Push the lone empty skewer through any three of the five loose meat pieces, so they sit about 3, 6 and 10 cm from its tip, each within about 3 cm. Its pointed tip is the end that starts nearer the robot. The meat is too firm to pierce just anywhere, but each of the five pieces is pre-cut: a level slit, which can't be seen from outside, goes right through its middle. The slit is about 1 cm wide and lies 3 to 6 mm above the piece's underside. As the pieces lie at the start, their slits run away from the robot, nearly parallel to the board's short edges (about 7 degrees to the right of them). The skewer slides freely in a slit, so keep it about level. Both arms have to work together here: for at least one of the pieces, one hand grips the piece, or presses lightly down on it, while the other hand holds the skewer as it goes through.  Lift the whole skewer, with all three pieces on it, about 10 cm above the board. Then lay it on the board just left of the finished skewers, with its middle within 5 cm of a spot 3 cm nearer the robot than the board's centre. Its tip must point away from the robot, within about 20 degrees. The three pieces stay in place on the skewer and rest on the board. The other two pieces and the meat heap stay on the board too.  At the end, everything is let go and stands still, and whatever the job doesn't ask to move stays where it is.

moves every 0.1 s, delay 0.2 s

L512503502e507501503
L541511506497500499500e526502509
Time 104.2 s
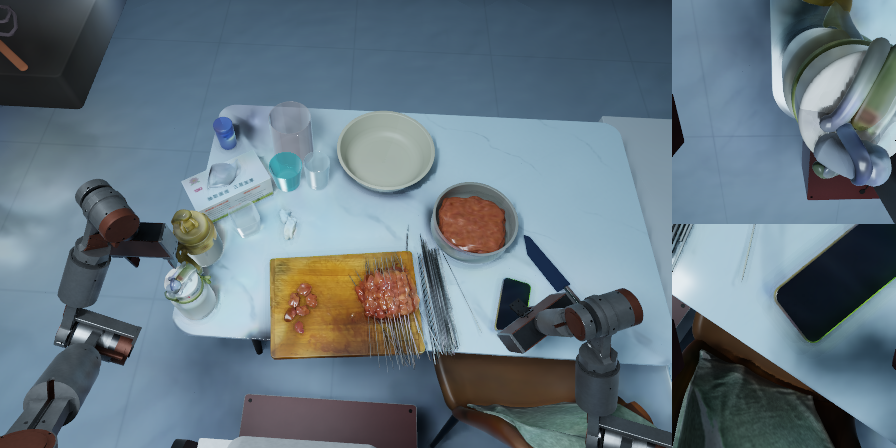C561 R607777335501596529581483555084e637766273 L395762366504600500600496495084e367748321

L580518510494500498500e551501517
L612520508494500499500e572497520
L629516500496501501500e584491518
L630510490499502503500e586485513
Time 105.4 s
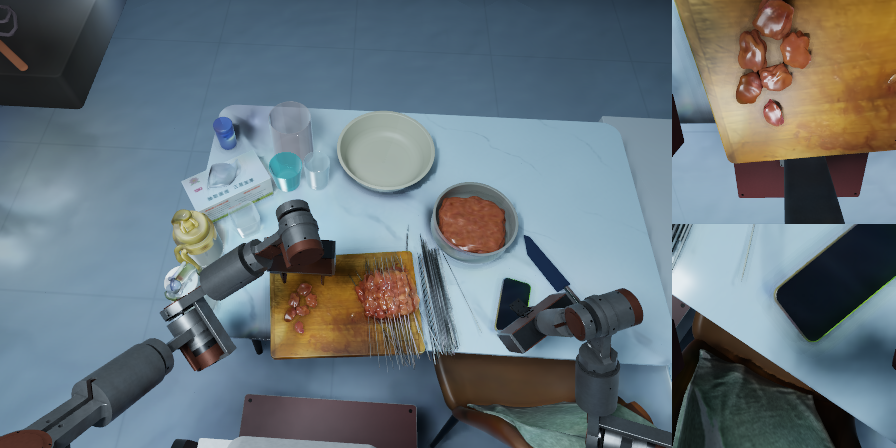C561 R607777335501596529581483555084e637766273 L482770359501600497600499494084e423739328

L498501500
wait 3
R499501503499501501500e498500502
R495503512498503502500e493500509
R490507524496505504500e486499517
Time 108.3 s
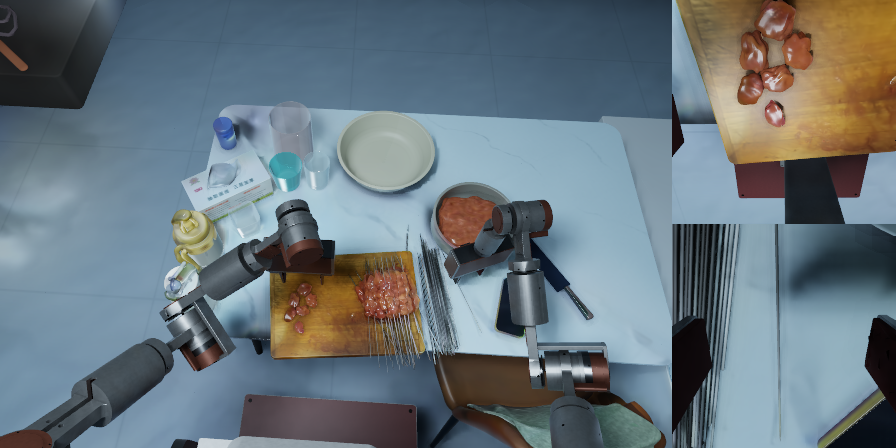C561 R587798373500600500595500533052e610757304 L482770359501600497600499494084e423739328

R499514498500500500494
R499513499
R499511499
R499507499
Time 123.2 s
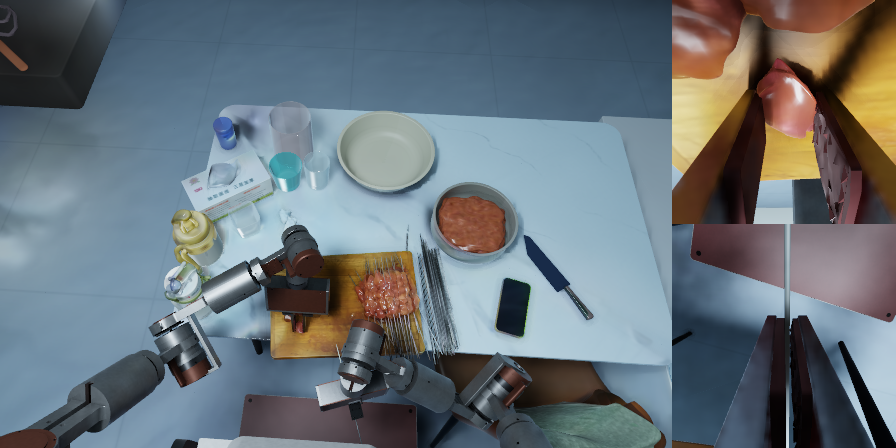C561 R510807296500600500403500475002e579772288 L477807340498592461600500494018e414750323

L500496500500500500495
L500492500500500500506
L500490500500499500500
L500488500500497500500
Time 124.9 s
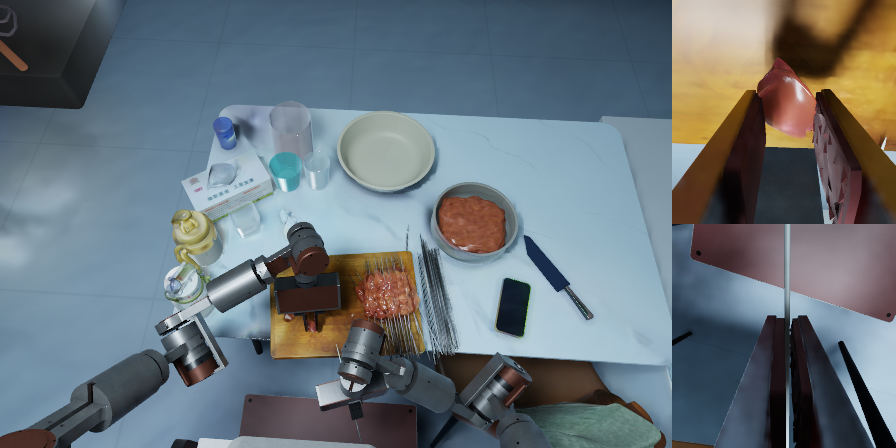C561 R510807296500600500403500475002e579772288 L490802338506592462599500515018e419749323

L505499499
hold
hold
hold
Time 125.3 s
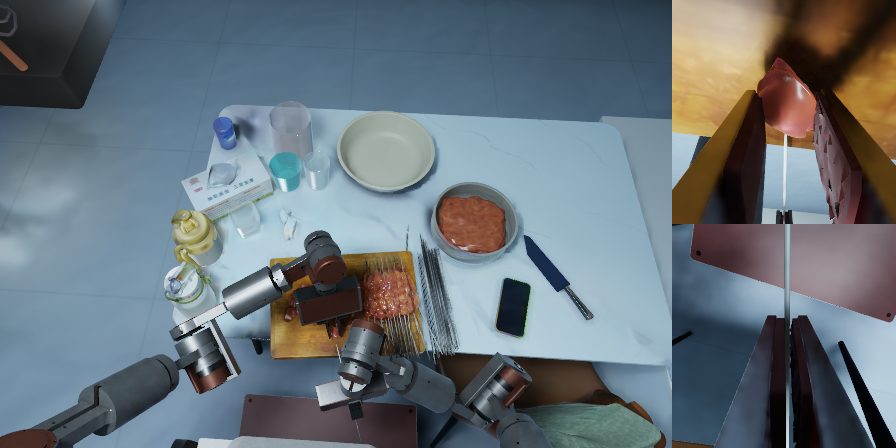C561 R510807296500600500403500475002e579772288 L500804336511592463596499526018e426749320

L501502500
L501503499
L501503499
L501503499e495498504
L500502499e494497505
L500502499
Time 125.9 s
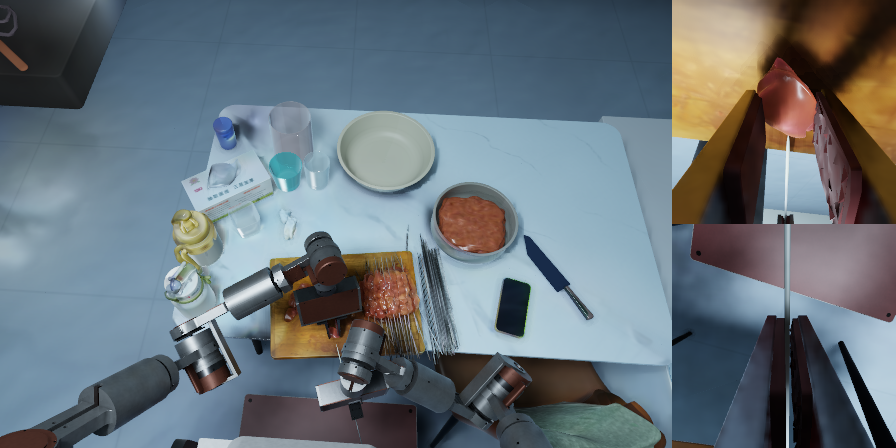C561 R510807296500600500403500475002e579772288 L500805335510592463597500526018e426749320

L500502500
hold
L500502500
L501502500
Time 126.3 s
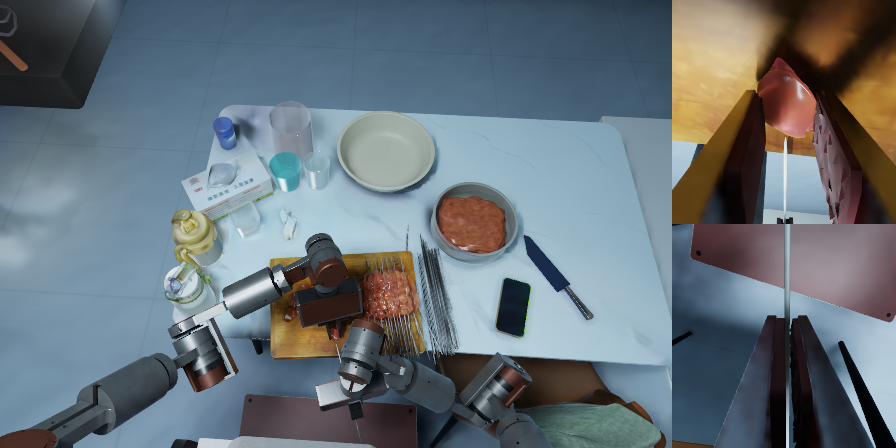C561 R510807296500600500403500475002e579772288 L501806335511592463597499526018e425748321

L500502500
L500502500
L500503500
hold
hold
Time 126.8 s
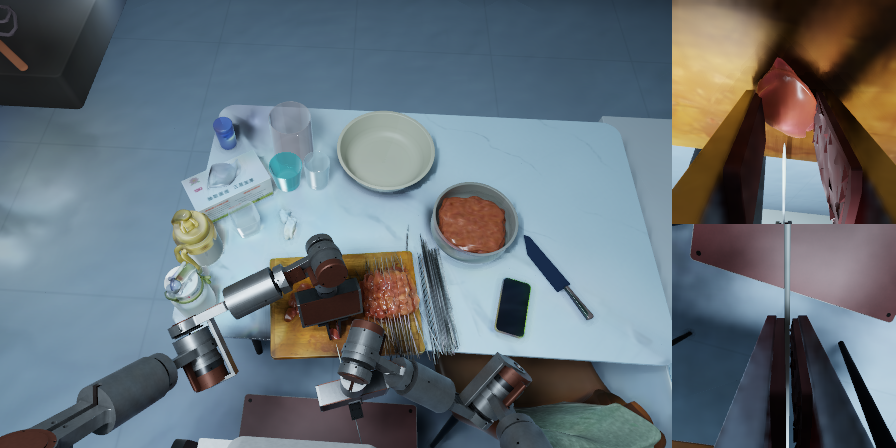C561 R510807296500600500403500475002e579772288 L501806335511592463597500526018e425748321

L500502500
hold
hold
hold
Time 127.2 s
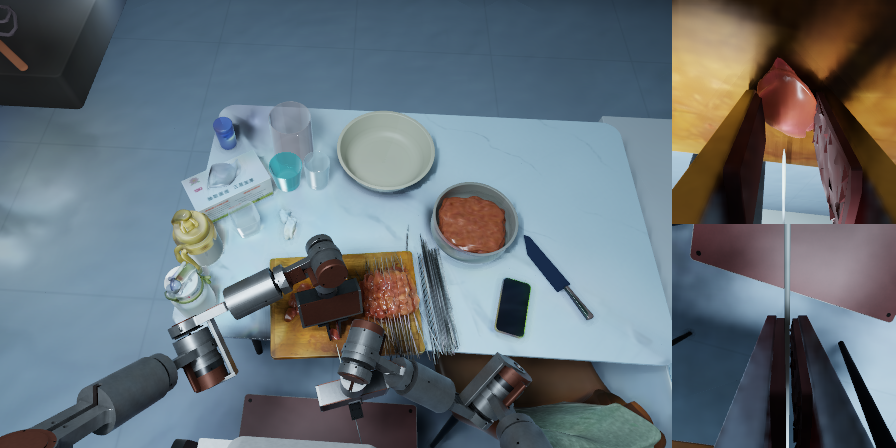C561 R510807296500600500403500475002e579772288 L501807335511592463597499526018e425749321

hold
R500502501
R501504502
R501503503
R500501503
R498500505
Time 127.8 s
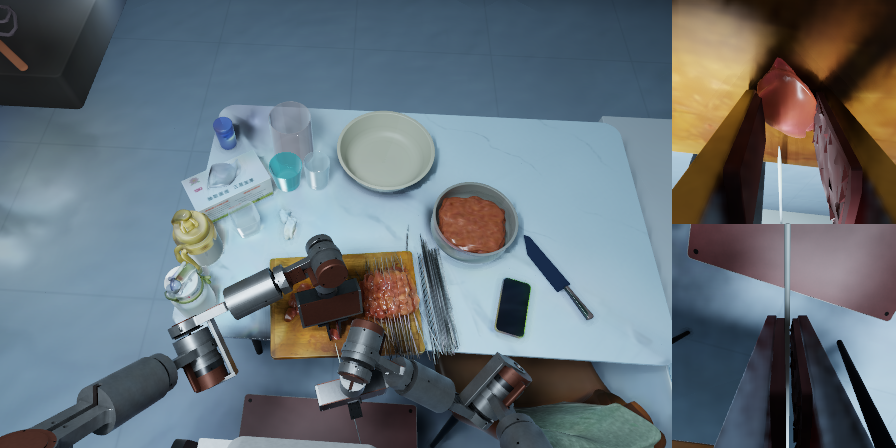C561 R510807297500600500403500474002e579772288 L501807335511592463597499526018e425749321

R498500506e495500498
R498500507e495500498
R497500508
R498500506
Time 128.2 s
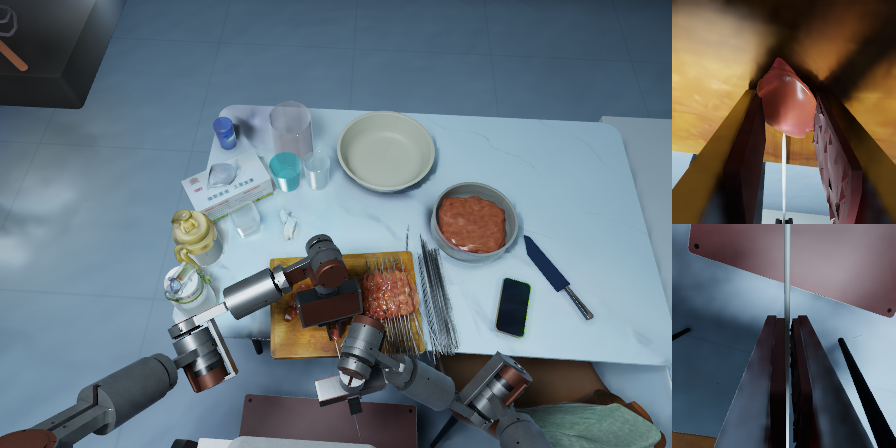C561 R510808299500600500403500474002e579772288 L501807335511592463597499526018e425749321

R498500505
R498500506
R498500506
R499500506
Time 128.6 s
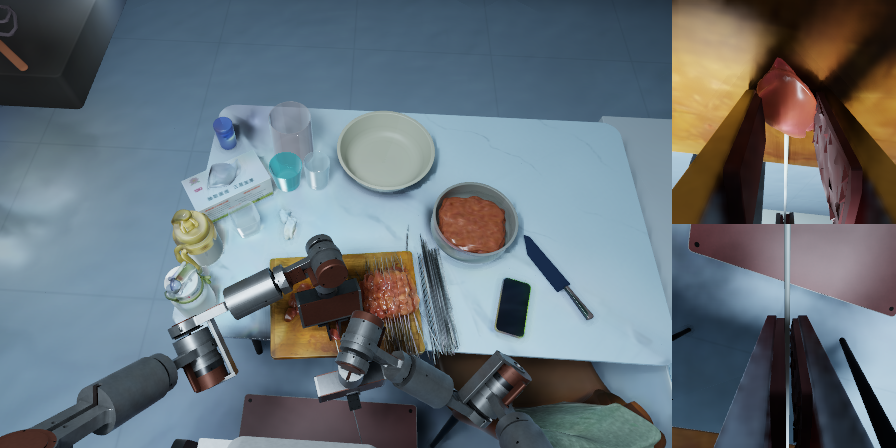C561 R509808301501600500403500475002e578772289 L501807335511592463597499526018e425749321

R499499504
R498499504e495500499
R498500504
R499500504
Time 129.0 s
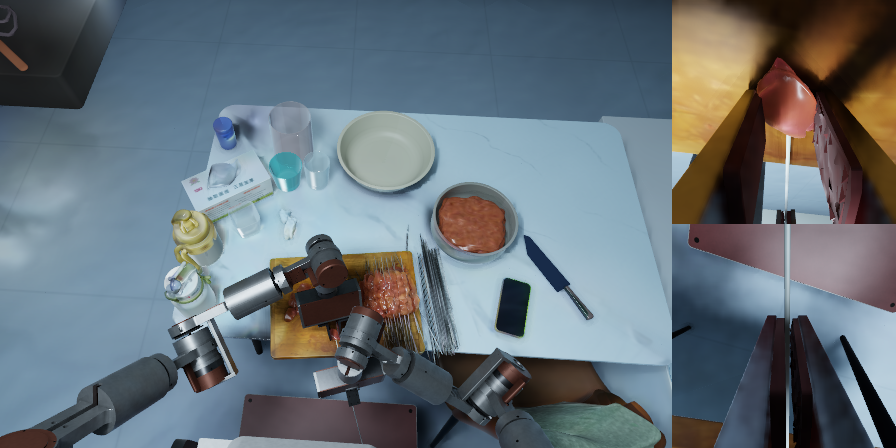C561 R509808304500600500403500474002e578771290 L501807335511592463597499526018e425749321

R499500503
R499500503
R499500503
R499500503
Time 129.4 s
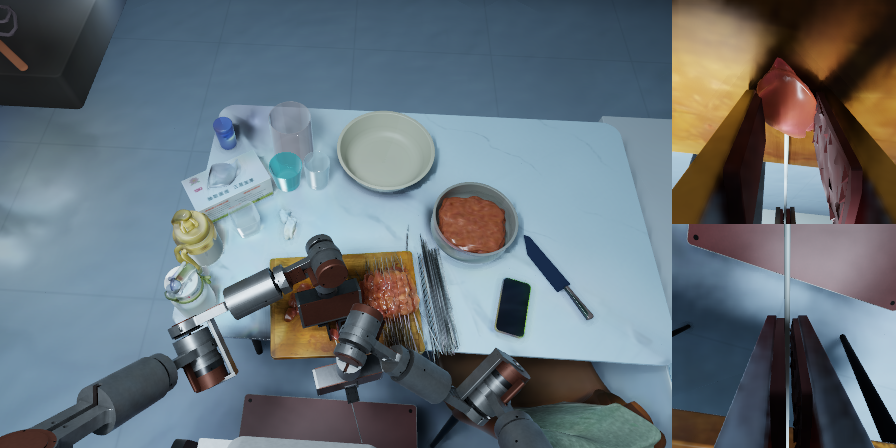C561 R508808305501600500403500475002e577771289 L501807335511592463597499526018e425749321

R499500502
R499500502
R500500502
R499500502
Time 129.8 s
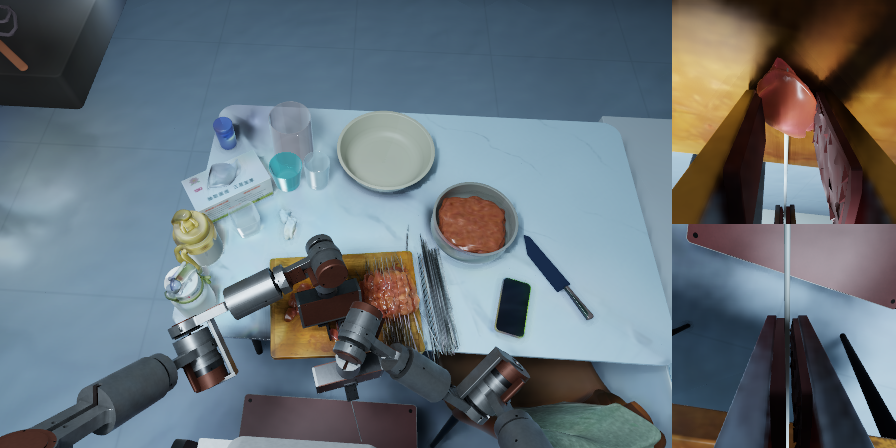C561 R508808306501600500403500475002e577770290 L501807335511592463597499526018e425749321

R499500503
R499500503
R499500502
R499500502
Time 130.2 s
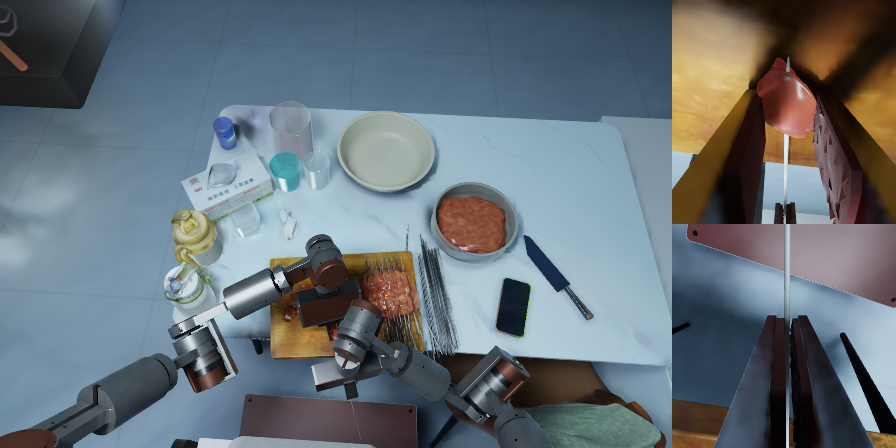C561 R508808307501600500403500475002e577770290 L501807335511592463597499526018e425749321

R500500502
hold
hold
hold
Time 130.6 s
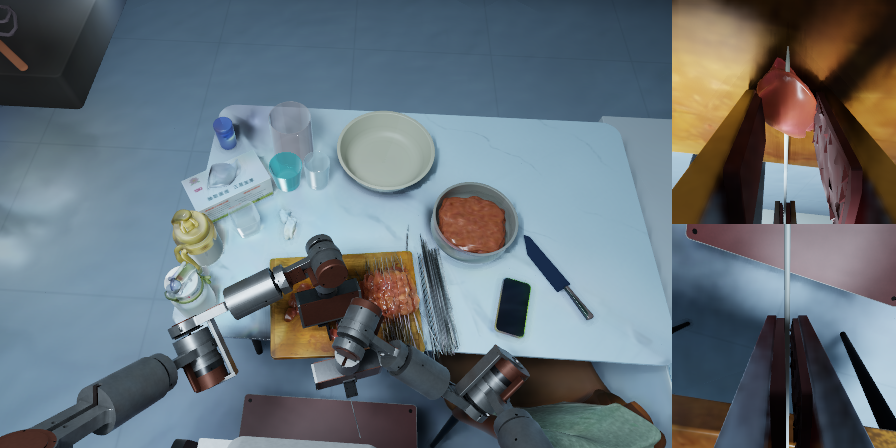C561 R508808308500600500403500475002e577770291 L501807335511592463597499526018e425749321

hold
L500499500500500500521
L500498500500500500521
L499495501500500500508
L499493503
L499490505
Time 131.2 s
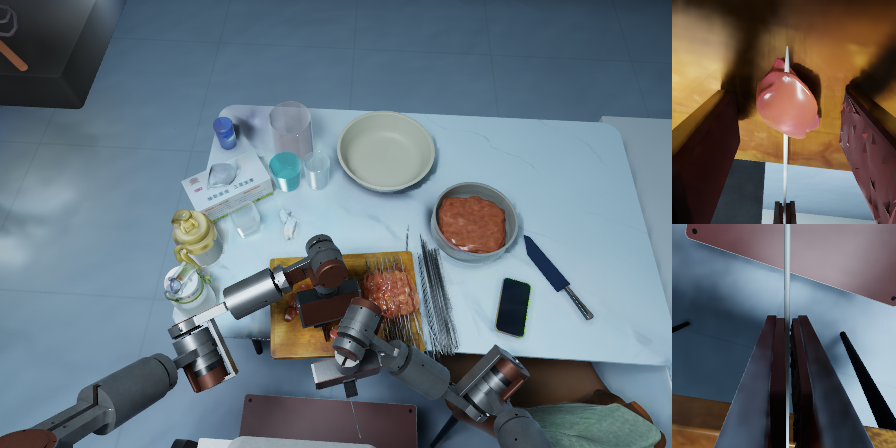C561 R508808308500600500403500474002e577770291 L501807335511592463597499526039e425748321

L499487505
L498487505
L499493503
Le496496504
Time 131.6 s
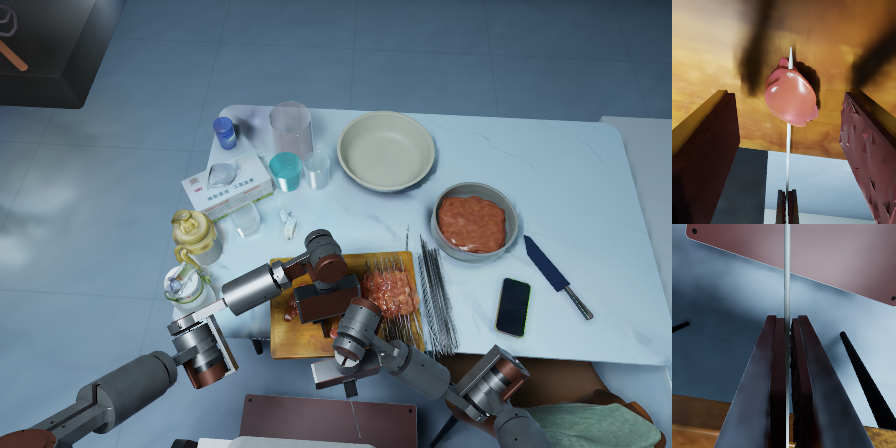C561 R508808308500600500403500474002e577770291 L500803337510592463597500526039e425747322

Le496497503
hold
hold
hold
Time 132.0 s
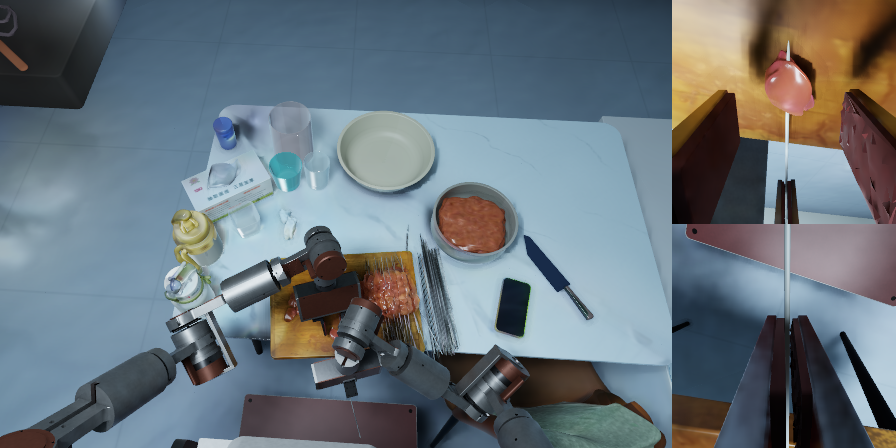C561 R508808308500600500403500474002e577770291 L500802337510592463597500526039e424745323

L496500503e498499501
L487500512500504500500e495495505
L475499522501510501500e493489510
L465497529501512501500e490485513
L460495532500513500500e488484514
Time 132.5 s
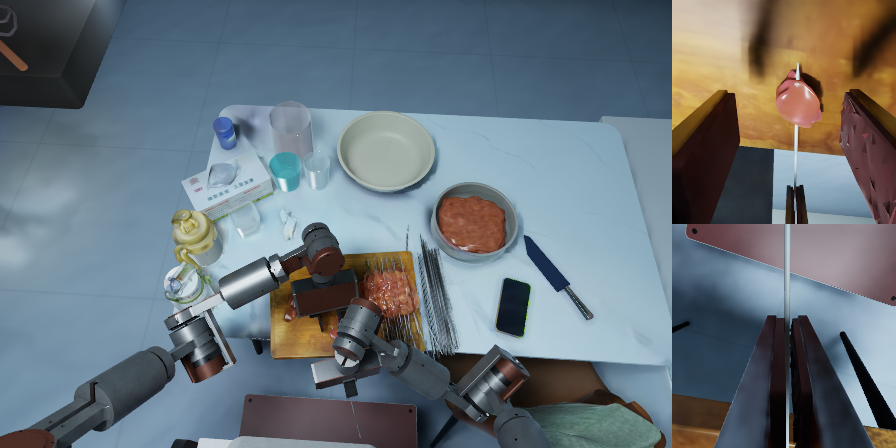C561 R508808308500600500403500474002e577770291 L496802341509592463598499521039e423743325

L460493531500513500500e489482514
L462491528500512500500e490483513
L469491522499509500500e492485510
L482494513499505500500e496490506
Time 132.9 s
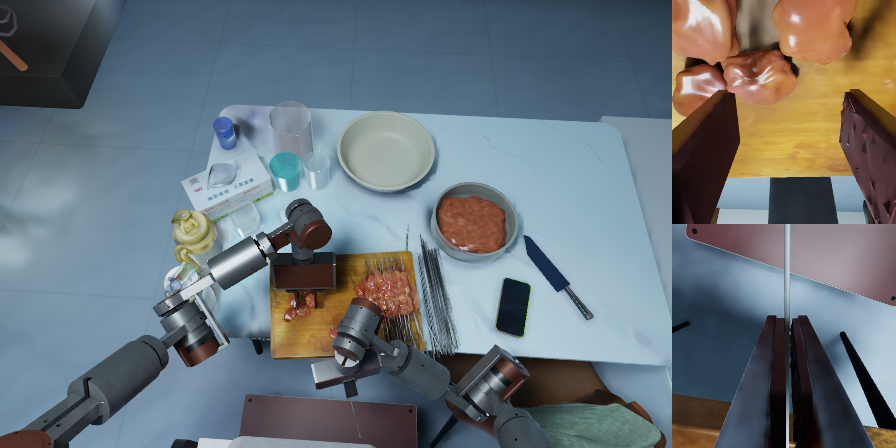C561 R508808308500600500403500474002e577770291 L481800354501593462600499500039e419737330

L493497505e498496503
hold
hold
hold
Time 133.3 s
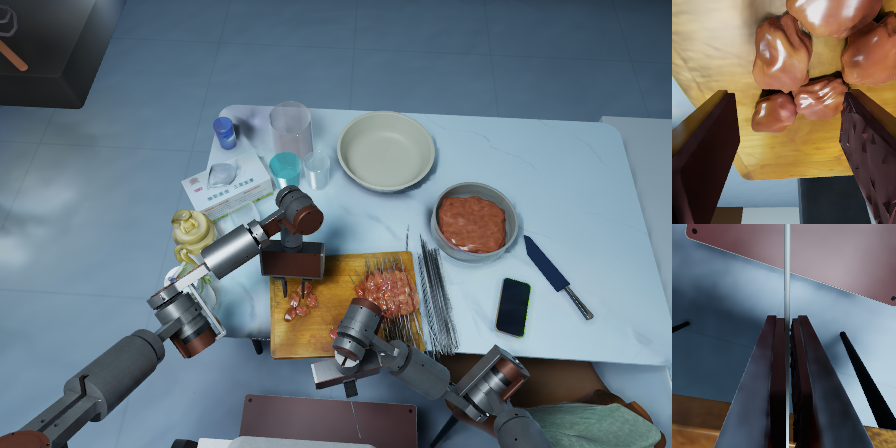C561 R508808308500600500403500474002e577770291 L474798359498592461600499493039e417734333

hold
L499510499e500504498
L498527496e498512494
L498530495e498513493
L498516497e499508496
L499504499
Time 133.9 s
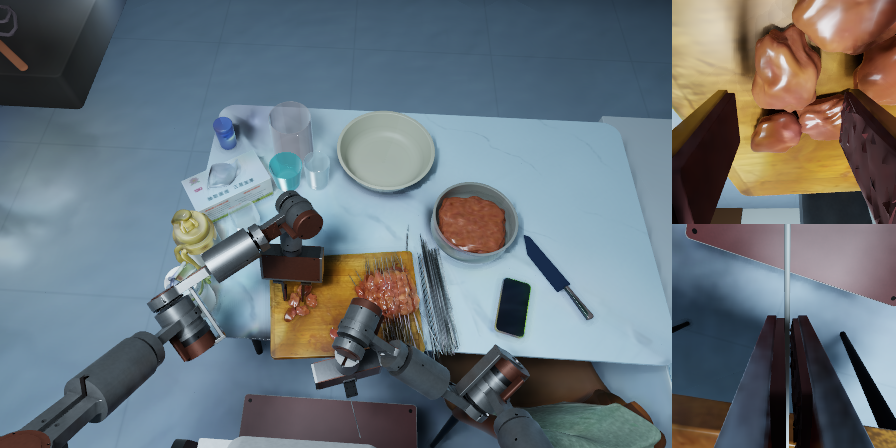C561 R508808308500600500403500474002e577770291 L474804358498592461600499493039e417736332

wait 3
L501502500
L500503500
L500502500500499500495
L500501500500499500495
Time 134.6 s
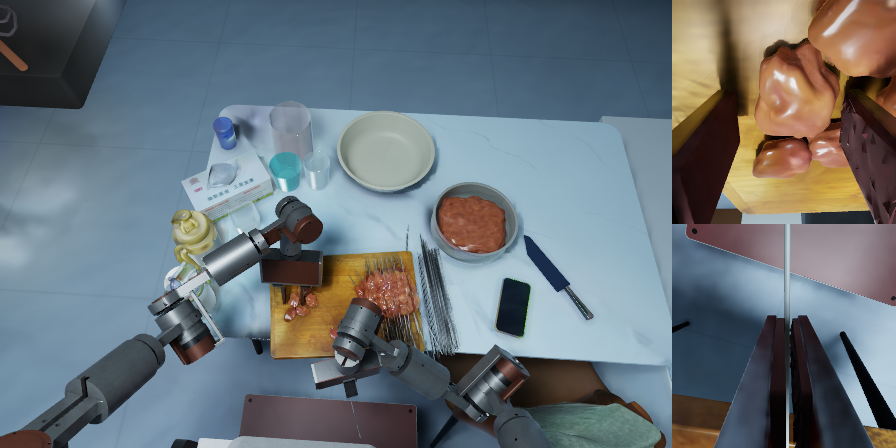C561 R508808308500600500403500474002e577770291 L473807358498592461600499493039e417738331

L500500500500500500491
L500500500500500500491
L500500500500500500491
L500500500500500500491
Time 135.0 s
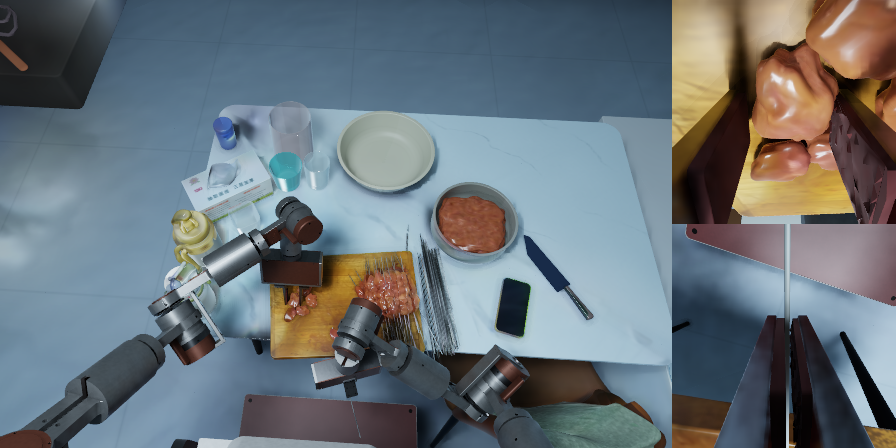C561 R508808308500600500403500474002e577770291 L473807358498592461600499493029e417738331

L500500500500500500491
L500500500500500500491
L500500500500500500495
L500500500500500500495
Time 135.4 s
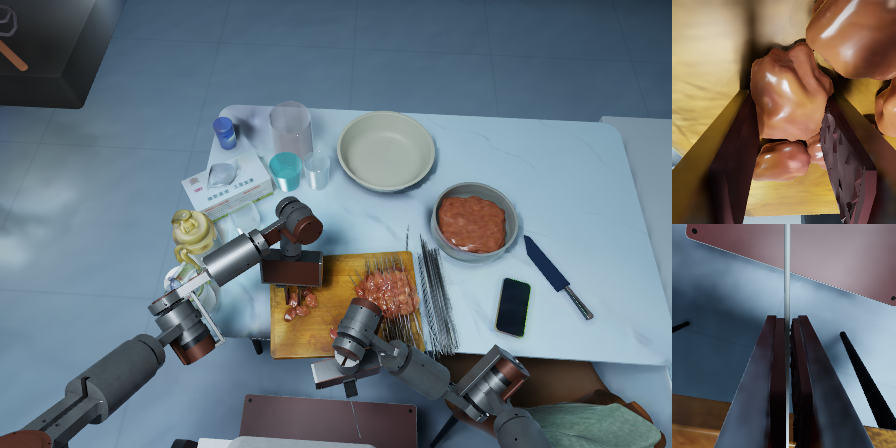C561 R508808308500600500403500474002e577770291 L473807358498592461600499493023e417738331

L500496500500500500495
L500492500500500500506
L500489500
L500488500
